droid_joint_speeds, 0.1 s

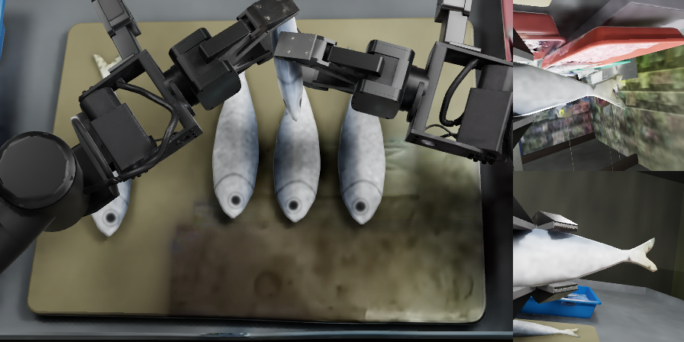R joints -58 -41 84 -88 -137 19 27, 473 38 996, 27 96 6, 15 2 -99, 53. L joints -31 46 -51 -97 129 14 -14, 514 43 1003, 56 -83 7, -15 -2 99, 54. Camera 153 -2 1624, 30 11 -95, 3 -99 -10

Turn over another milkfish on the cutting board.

[0.00, 0.00, 0.00, 0.00, 0.00, 0.00, 0.00, 0.56, 0.00, 0.00, 0.00, 0.00, 0.00, 0.00, 0.00, 0.55]
